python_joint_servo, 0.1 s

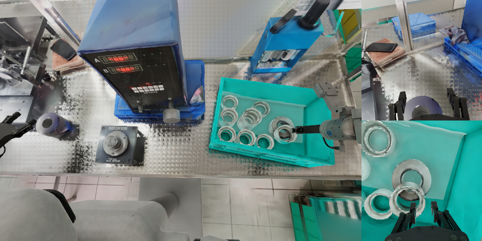R joints 19 113 -44 -93 88 50 23, 316 -578 104, 24 0 -97, 3 -100 0, 27. L joints 29 29 -58 -117 -28 36 -61, 359 438 186, 88 -36 -30, -38 -93 -1, 72. Camera 140 -199 735, 33 8 -94, 1 -100 -9
right.servo_j([0.325, 1.977, -0.776, -1.621, 1.533, 0.880, 0.407])
right.gripper.move(0.027)
left.servo_j([0.507, 0.498, -1.017, -2.044, -0.480, 0.625, -1.068])
left.gripper.move(0.072)

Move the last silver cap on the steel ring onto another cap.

right.servo_j([0.333, 1.982, -0.784, -1.625, 1.534, 0.877, 0.409])
right.gripper.move(0.028)
